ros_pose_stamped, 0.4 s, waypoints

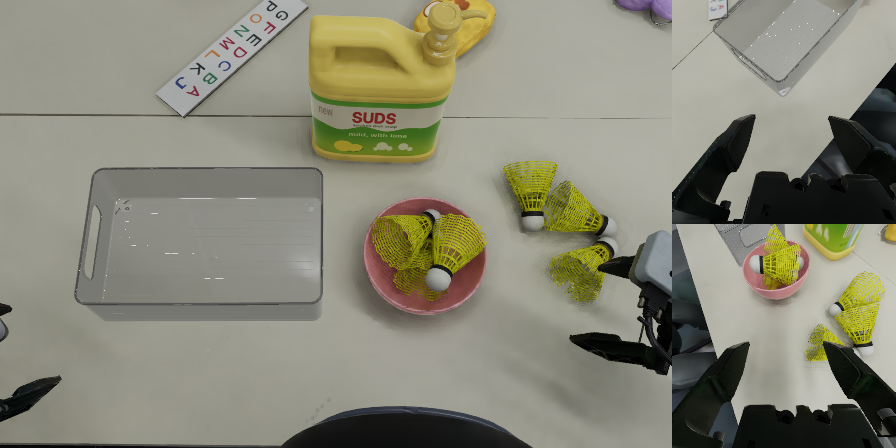R 283 -214 84, 23 70 -68, 89 -43 -14, 82. L 194 335 101, 48 -42 -77, -72 -69 -6, 82. Camera 77 31 742, 38 3 -92, 8 -100 0
right_pose: {position: {x: 0.2830, y: -0.2140, z: 0.0839}, orientation: {x: -0.790, y: -0.463, z: -0.303, w: 0.264}}
right_gripper: {position: 0.0818}
left_pose: {position: {x: 0.1936, y: 0.3348, z: 0.1005}, orientation: {x: 0.862, y: -0.377, z: 0.323, w: 0.105}}
left_gripper: {position: 0.0818}

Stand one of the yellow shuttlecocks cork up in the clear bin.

right_pose: {position: {x: 0.2908, y: -0.2164, z: 0.0847}, orientation: {x: -0.734, y: -0.601, z: -0.264, w: 0.173}}
